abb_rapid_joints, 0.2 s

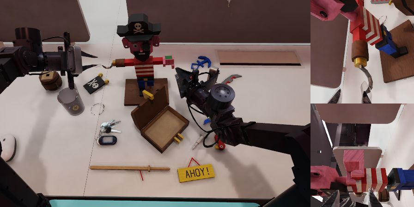R joints 25 95 41 55 -8 87, 423 -77 184, 83 55 -3, 0 -5 -100, 29. L joints 6 103 85 -31 60 96, 454 201 209, 40 -83 -39, -72 -2 -70, 21. Camera -21 -14 690, 54 2 -84, 2 -100 -1
T_ROB_R: MoveAbsJ [25.0,95.1,40.7,55.2,-7.8,86.7], vmax, fine, tool0;
T_ROB_R: g_MoveTo 28.7;
T_ROB_L: MoveAbsJ [6.2,102.8,85.0,-30.7,59.9,96.5], vmax, fine, tool0;
T_ROB_L: g_MoveTo 21.2;

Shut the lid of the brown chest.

T_ROB_R: MoveAbsJ [27.4,90.0,42.3,43.4,-7.2,77.3], vmax, fine, tool0;
T_ROB_R: g_MoveTo 28.4;
T_ROB_L: MoveAbsJ [4.9,104.3,91.3,-43.2,51.5,98.3], vmax, fine, tool0;
T_ROB_L: g_MoveTo 20.2;
